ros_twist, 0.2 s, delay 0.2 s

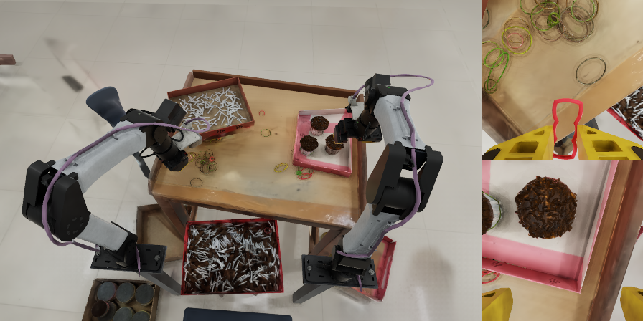R 374 -353 141, 19 2 -98, 9 -100 0, 72. L 265 185 127, 19 -12 -98, -68 -73 -4, 15. Camera -177 -38 881, 52 4 -85, 7 -100 0

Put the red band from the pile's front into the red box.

right_twist: {linear: {x: 0.000, y: 0.000, z: 0.000}, angular: {x: 0.00, y: 0.00, z: 0.00}}
right_gripper: {position: 0.072}
left_twist: {linear: {x: 0.243, y: -0.026, z: 0.074}, angular: {x: -0.10, y: -0.12, z: 0.26}}
left_gripper: {position: 0.000}
